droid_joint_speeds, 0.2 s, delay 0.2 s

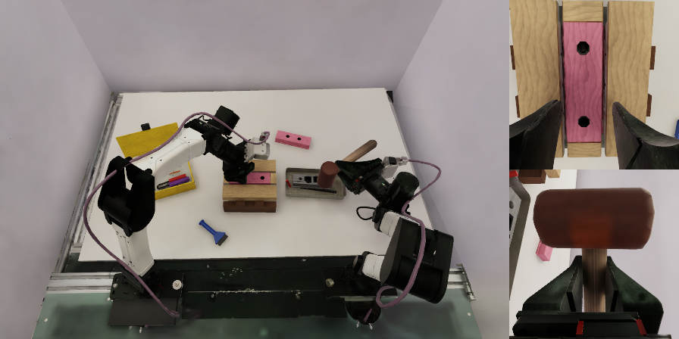R joints -23 72 15 46 -55 81, 302 -262 167, 84 54 -10, 9 5 100, 25. L joints -33 107 86 -46 34 52, 313 23 118, -3 -64 -77, -100 2 2, 52. Camera -177 -4 944, 52 0 -85, -1 -100 0

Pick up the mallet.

[0.00, 0.00, 0.00, 0.00, 0.00, 0.00, 0.99, 0.00, -0.01, -0.02, 0.01, 0.00, 0.00, 0.43]
